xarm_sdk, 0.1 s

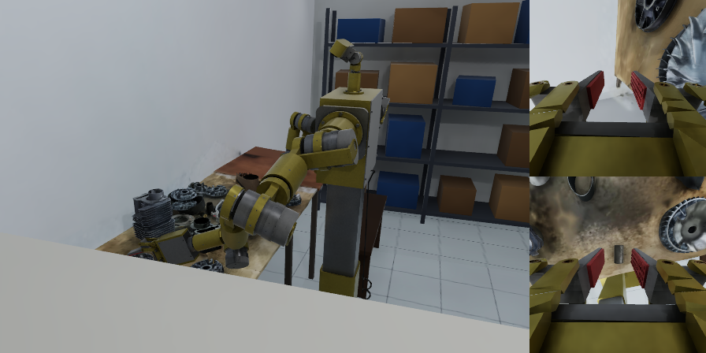R 292 -112 101, 14 1 -99, -26 -96 -5, 39. L 523 576 122, 91 14 -38, -38 -5 -93, 39. Camera -236 1391 773, 36 -87 -34, -93 -38 0
right.set_servo_cartesian([292.3, -111.6, 101.5, -177.1, -7.8, -15.5])
right.set_gripper_position(394)
left.set_servo_cartesian([522.5, 576.1, 122.3, -112.3, 0.3, -81.4])
left.set_gripper_position(400)

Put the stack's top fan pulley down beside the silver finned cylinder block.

right.set_servo_cartesian([292.4, -111.7, 101.5, -177.1, -7.8, -15.5])
right.set_gripper_position(406)
left.set_servo_cartesian([444.6, 552.5, 124.2, -103.9, -0.3, -84.9])
left.set_gripper_position(406)
